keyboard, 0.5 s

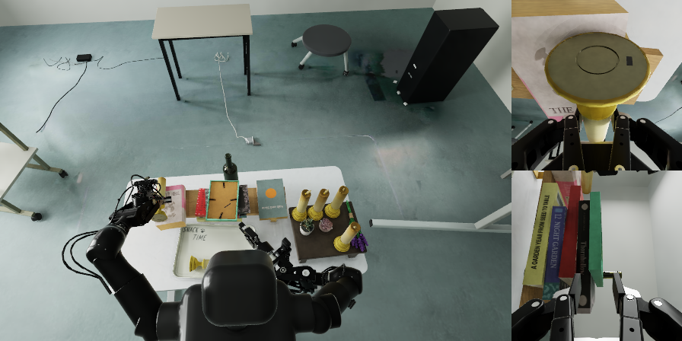R -56 1149 439, -65 0 76, -2 -100 -1, 38. L -436 1183 576, -8 88 48, -99 -1 -15, 41. Camera 1383, 0 85 53, 100 0 0

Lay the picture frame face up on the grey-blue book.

R> a7 r2 w12 e1 j1 x1 L> x41
